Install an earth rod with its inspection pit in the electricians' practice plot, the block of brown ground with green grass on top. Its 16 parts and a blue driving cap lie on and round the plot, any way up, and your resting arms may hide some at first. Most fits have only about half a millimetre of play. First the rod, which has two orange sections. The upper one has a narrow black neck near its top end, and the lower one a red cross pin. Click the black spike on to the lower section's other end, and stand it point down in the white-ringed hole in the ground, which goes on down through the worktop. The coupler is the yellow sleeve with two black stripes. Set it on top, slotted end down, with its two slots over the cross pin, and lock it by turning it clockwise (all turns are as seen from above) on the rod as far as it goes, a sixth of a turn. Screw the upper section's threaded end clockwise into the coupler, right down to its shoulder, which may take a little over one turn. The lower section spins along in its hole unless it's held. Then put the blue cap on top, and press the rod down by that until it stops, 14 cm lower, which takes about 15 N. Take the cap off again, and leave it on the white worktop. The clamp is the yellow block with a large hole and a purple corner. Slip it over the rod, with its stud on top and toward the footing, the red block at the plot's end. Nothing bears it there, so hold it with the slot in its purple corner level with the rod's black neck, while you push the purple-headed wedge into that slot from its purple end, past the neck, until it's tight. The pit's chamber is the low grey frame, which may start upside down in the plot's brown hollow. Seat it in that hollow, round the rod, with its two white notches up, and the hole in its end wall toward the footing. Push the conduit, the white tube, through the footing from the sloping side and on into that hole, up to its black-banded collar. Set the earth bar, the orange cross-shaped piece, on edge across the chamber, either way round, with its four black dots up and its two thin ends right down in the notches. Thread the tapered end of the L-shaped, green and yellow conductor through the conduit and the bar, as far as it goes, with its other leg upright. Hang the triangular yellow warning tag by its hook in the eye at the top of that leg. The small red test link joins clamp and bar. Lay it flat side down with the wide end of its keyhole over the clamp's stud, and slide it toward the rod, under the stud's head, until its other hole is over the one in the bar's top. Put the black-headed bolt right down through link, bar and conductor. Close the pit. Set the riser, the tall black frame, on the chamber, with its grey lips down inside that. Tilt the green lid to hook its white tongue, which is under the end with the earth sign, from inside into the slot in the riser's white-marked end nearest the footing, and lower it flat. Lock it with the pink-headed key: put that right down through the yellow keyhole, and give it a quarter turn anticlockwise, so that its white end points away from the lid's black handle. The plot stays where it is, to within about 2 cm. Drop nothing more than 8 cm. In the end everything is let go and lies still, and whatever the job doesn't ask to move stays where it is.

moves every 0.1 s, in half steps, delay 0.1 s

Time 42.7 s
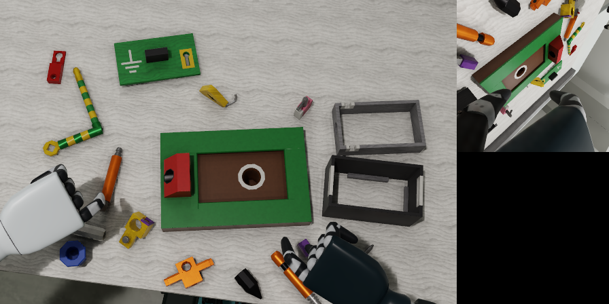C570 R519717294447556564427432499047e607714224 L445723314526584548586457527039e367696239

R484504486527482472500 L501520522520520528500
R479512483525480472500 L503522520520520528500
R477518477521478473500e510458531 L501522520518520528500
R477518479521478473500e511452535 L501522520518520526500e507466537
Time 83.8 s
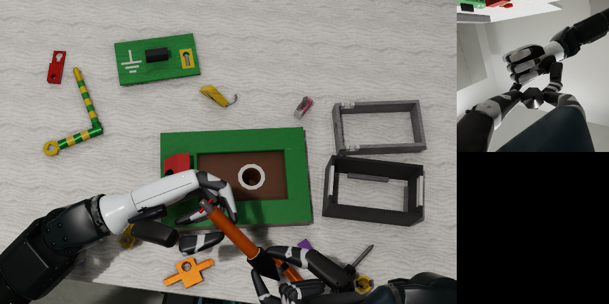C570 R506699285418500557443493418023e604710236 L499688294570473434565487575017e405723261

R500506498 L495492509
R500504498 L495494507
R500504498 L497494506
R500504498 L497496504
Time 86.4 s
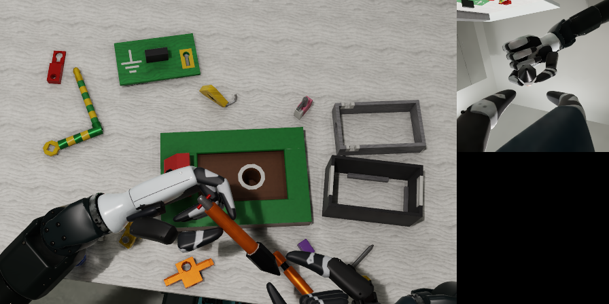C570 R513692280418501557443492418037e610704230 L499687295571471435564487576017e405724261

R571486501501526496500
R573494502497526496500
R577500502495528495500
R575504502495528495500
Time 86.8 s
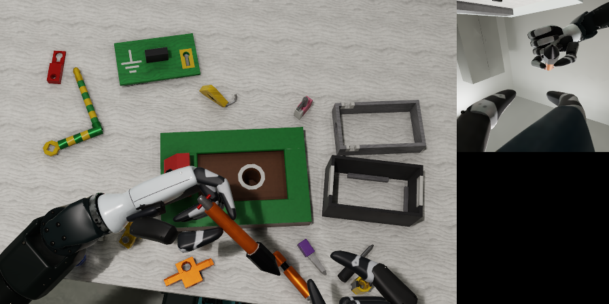C570 R526688281428501570430494429037e617697219 L499687295571471435564487576017e405724261

R575508500492528497500
R579512501488530502500
R557514500490522501500e508492442
R550520499487522508500e500510443
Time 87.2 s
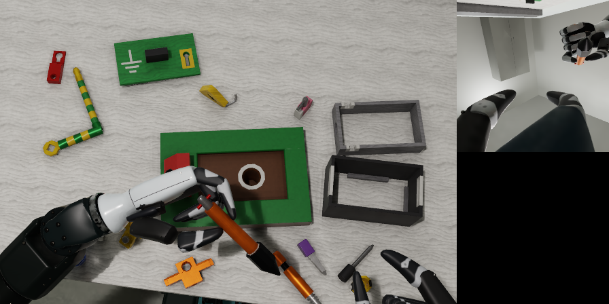C570 R540687283443504582418492443037e622690206 L499687295571471435564487576017e405724261

R550522497482526519500
R556530498479530523500
R558532496481530523500
R556532498483528521500e486532441
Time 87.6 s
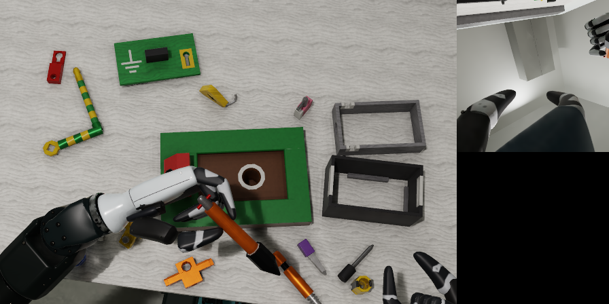C570 R550689284458505591411478460037e622691197 L499687295571471435564487576017e405724261

R548532498484524516500e483542448
R538532497486520516500
R527530494486514514500
R522524497489510510500
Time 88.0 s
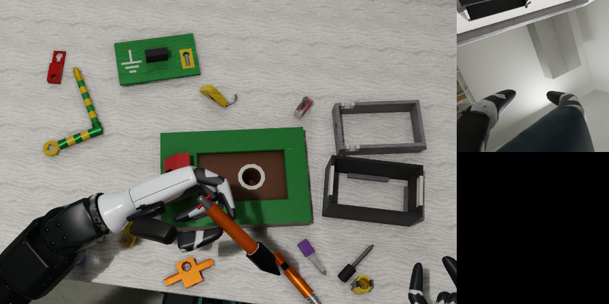C570 R559692284472509596409466477037e620695188 L499687295571471435564487576017e405724261

R518516498493508507500e485532480
R516512500495508507500e483536482
R512514498495506507500
R510516499493506507500
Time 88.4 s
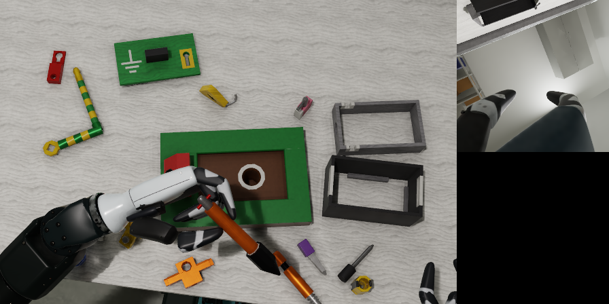C570 R563694284477512597409462483037e618698185 L499687295571471435564487576017e405724261

R512514500493506505500
R512512500494506503500
R506508499e491518491
R502506498e491518495
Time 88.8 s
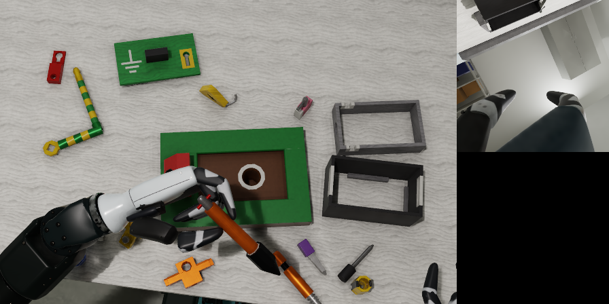C570 R565696285480515597409459488038e618699183 L499687295571471435564487576017e405724261

hold
R498502498
hold
hold
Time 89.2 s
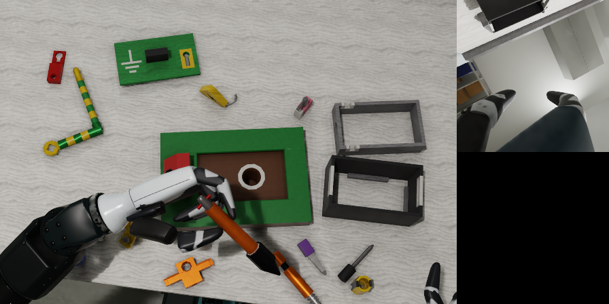C570 R565697285481515597410459489038e617701183 L499687295571471435564487576017e405723261

L503500510511498507490
L507500521520496513490
L508502529527494519490
L508502531527494521490
L510504531527494523490
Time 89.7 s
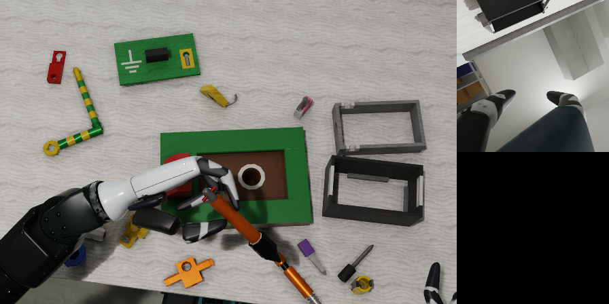C570 R565697285481515597410459489038e617701183 L500688299574486435563483576017e405720265

L510506533528494525490e510476529
L511510535526494525490e512476529
L509508539523492523490
L511512535524494525490
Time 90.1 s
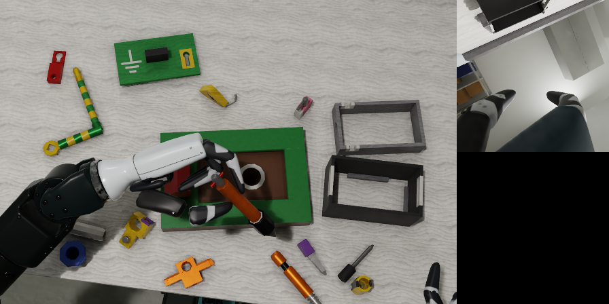C570 R565697285481515597410459489038e617701183 L502691305578510438563481575017e406714271

L513516535522494527490
L511518539522494527490
L511520537520494528490
L511522537520494528490
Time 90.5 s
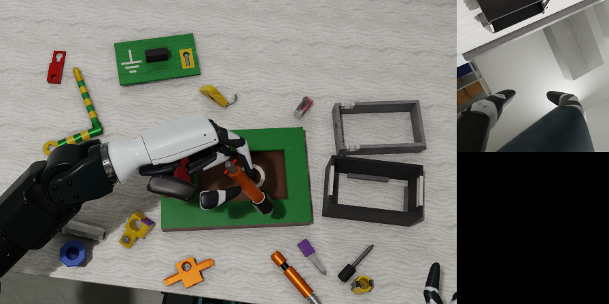C570 R565697285481515597410459489038e617701183 L504696312576533444563481575017e407708276

L511526539518494530490
L512530541516494530490
L514530541516494530490
L515534538514494530490
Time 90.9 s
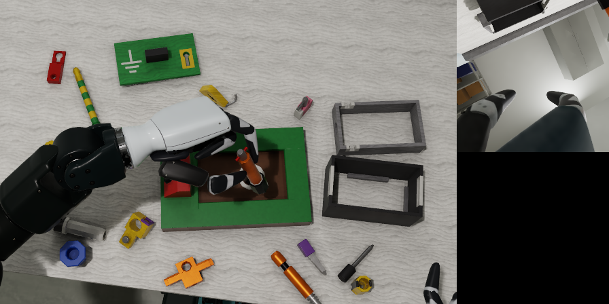C570 R565697285481515597410459489038e617701183 L505702320569554452563486576017e410701281

L515536536512494529490
L511522523506496517490
L508522515504496514490
L506528515504496514490
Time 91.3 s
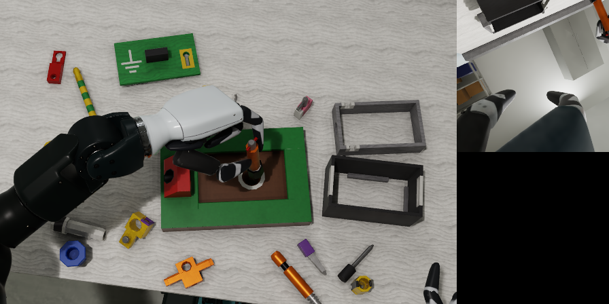C570 R565697285481515597410459489038e617701183 L507708326561567458562491578017e413697285

L506530515504498512490
L505518509501498508490
L503516504
L500516502e507518495
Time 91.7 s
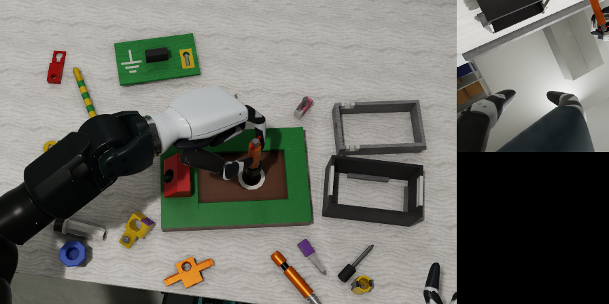C570 R565697285481515597410459489038e617701183 L508713328558571460561495579017e416697286

L500520502e505520493
L502518500
L500520500
L498520500
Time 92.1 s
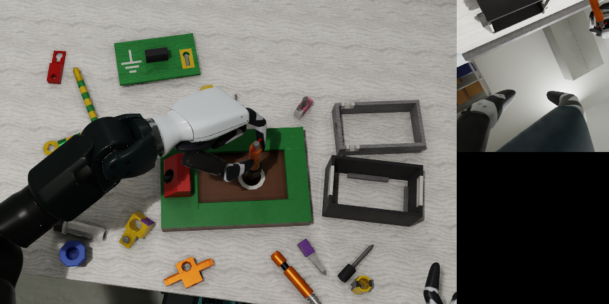C570 R565697285481515597410459489038e617701183 L508716328557572460561495579017e416699285

L500516502
L500510502
L500504502
hold
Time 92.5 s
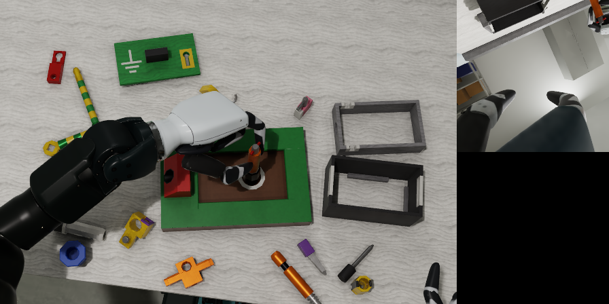C570 R565697285481515597410459489038e617701183 L508718328557572460561496579017e416700284

hold
L501506504506500499490
L501512504510500499490
L500514500508502499490
L498518498
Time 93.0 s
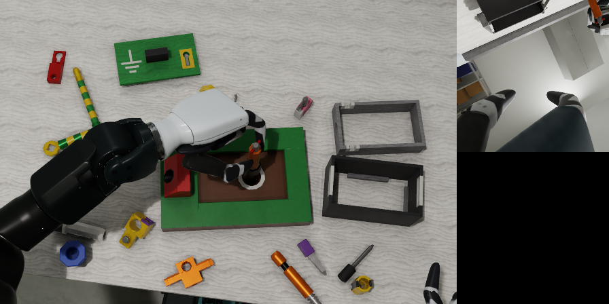C570 R565697285481515597410459489038e617701183 L508719329557573463561491578017e416701284

L500518500
L500514502
L500512500
L500510500
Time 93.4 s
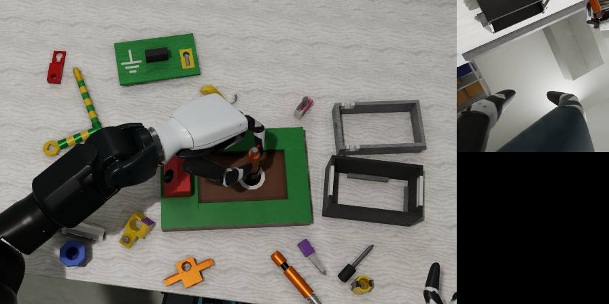C570 R565697285481515597410459489038e617701183 L508722328557573463562491578017e416702283

L500510500
L500510500
L500512500
L500512500
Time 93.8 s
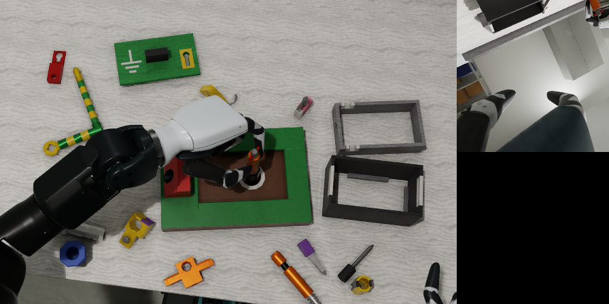C570 R565697285481515597410459489038e617701183 L508724328557573463562491578017e416703283

L500514502
L498516502
L500500500500500500490
L500500500
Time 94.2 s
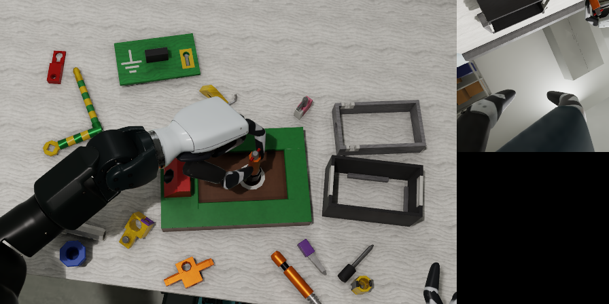C570 R565697285481515597410459489038e617701183 L508724328557573463563490577017e416703283

hold
L498504500
L498494502
L497484504499500504490
L495488505
L498488502
L498496500
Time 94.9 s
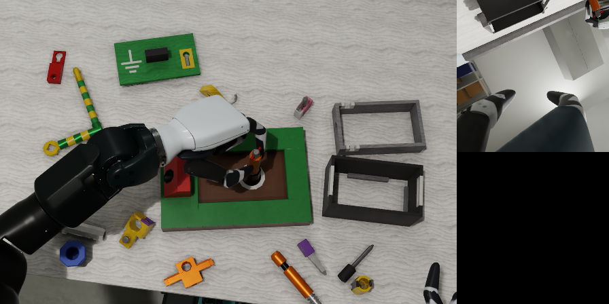C570 R565697285481515597410459489038e617701183 L508723328556574463563491577017e417702283

hold
hold
hold
hold
hold
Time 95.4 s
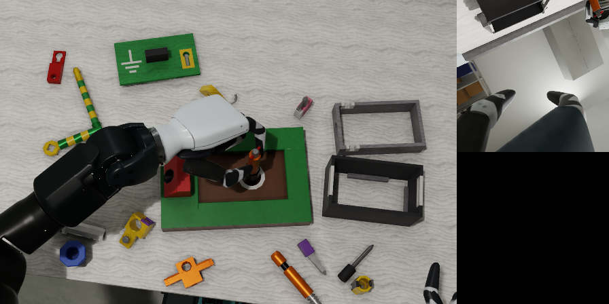C570 R565697285481515597410459489038e617701183 L508723328556574462563492577017e417702283

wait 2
L500498502498500498490
L500500502496500499490
L500504502
L502506498
L502508498
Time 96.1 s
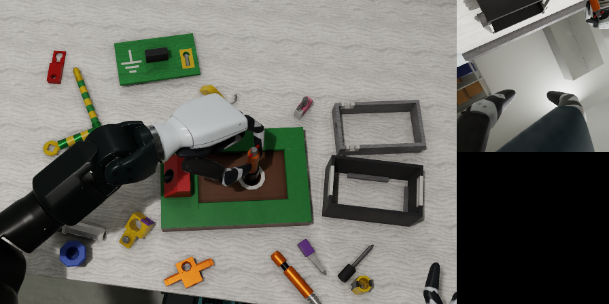C570 R565697285481515597410459489038e617701183 L507723328556573461563493577017e416702284

L500512498
L500518498
L500520498
L502520500
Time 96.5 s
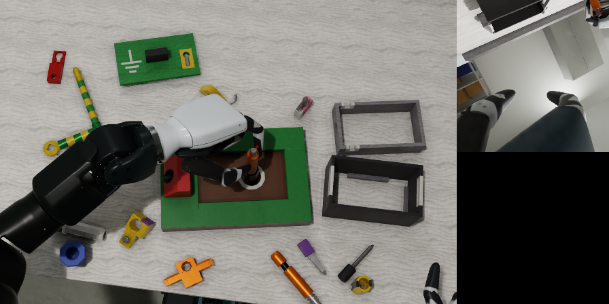C570 R565697285481515597410459489038e617701183 L507724328556573461563493577017e416702283

L500522500
L500524502
L499524504
L500500500500500500490
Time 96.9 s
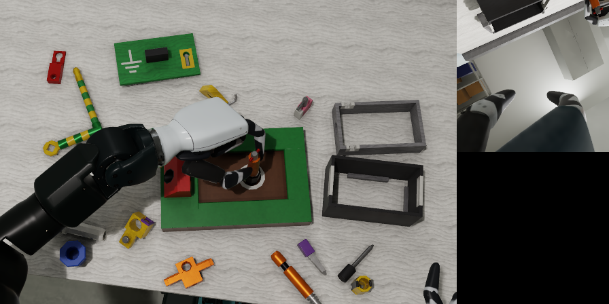C570 R565697285481515597410459489038e617701183 L508725328557572460564492576017e417703283

hold
hold
L500506500
L498510498
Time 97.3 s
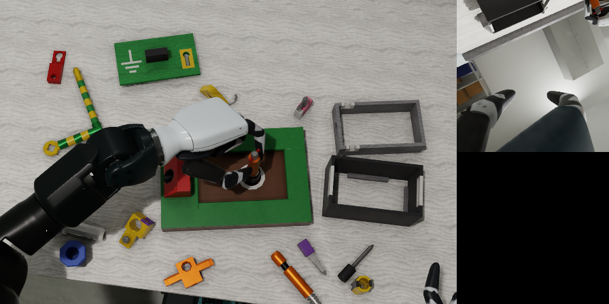C570 R565697285481515597410459489038e617701183 L508725328557572460564492576017e417703283

L497508496496500503490
L498510498
L500512500
L500512500
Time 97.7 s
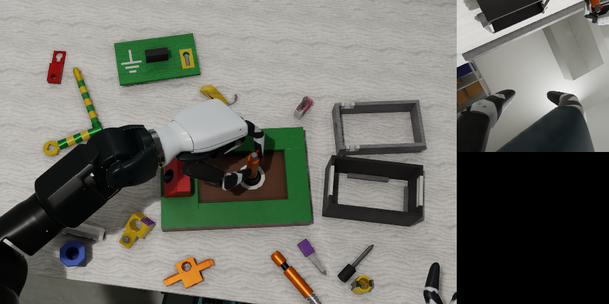C570 R565697285481515597410459489038e617701183 L508726327556573460564493577017e417704283

L500512498
L502510498
L502512498
L502514500
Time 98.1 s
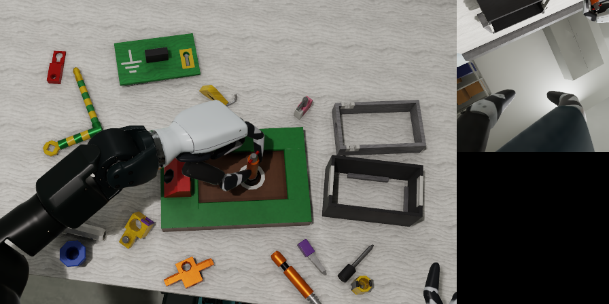C570 R565697285481515597410459489038e617701183 L508727327556572459564494577017e417704283

L502512498
L500512498
L500512498
L500514500
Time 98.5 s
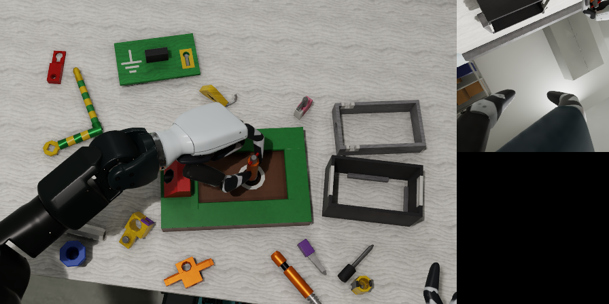C570 R565697285481515597410459489038e617701183 L508729327556572459564494577017e417705282

L502514500
L500512500e498496502
L500512498e496494503
L502510498
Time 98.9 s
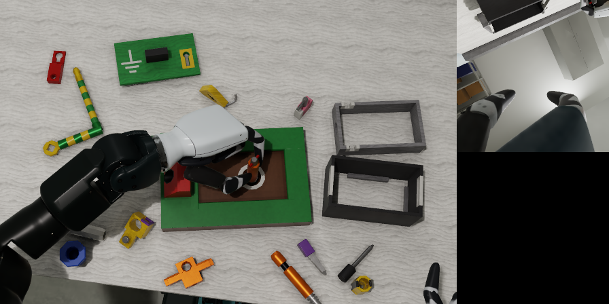C570 R565697285481515597410459489038e617701183 L508732327556572460564494577017e417706282

L502510498
L500514498
L500516500
L500512500
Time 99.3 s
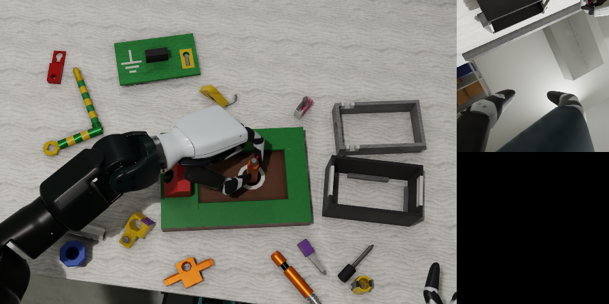C570 R565697285481515597410459489038e617701183 L508732327556572460564493576017e417705282

L500500500
hold
hold
L500504500
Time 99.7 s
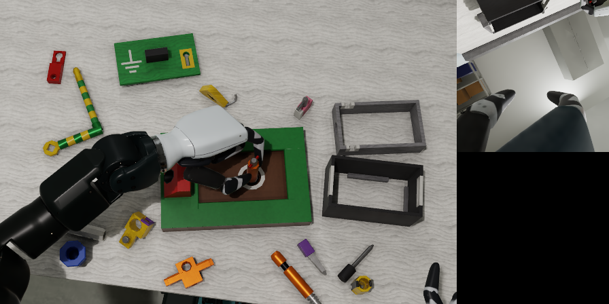C570 R565697285481515597410459489038e617701183 L508732327556572460564493576017e417705282

L500504500
R492506497497500492500 L498504500
R485514496492500483500 L498504500
R479522495488500473500
R477526493486498468500
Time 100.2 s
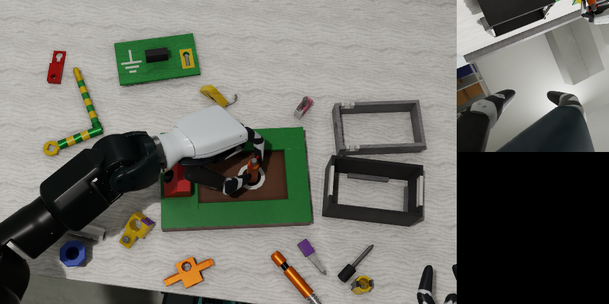C570 R563699284482520596407464491039e617700183 L508732327556572460564493576017e417705282

R473530492486498468500
R473534492485498466500
R467546492486498470500
R465550493488500471500
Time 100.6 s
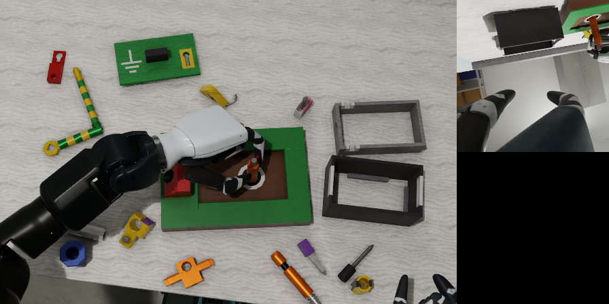C570 R559708282488535593401484493039e620694187 L508732327556572460564493576017e417705282

R473532498494500483500e511480537
R471530498495498491500e507486539
R476542499494500485500
R476546499492502485500
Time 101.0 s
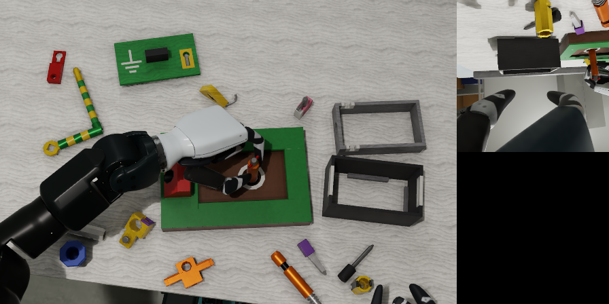C570 R554719280493544589400497494039e621694193 L508732327556572460564493576017e417705282

R472544500493502493500
R476536503497500494500e495514535
R480534501496500497500e501500534
R488522504497502496500
